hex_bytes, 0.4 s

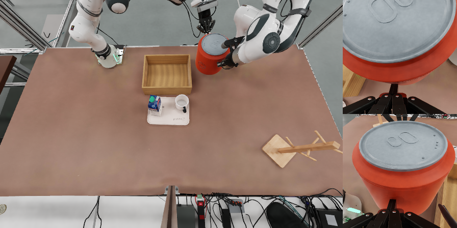R 237 677 791, 29 70 -66, -93 5 -35, 0. L 297 691 568, -17 88 44, 94 2 33, 0. Camera 937, -1 94 33, 100 2 0

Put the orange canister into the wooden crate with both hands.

7D17E77D78077F380CFFF7B67EC7EB8077CD80AFFF
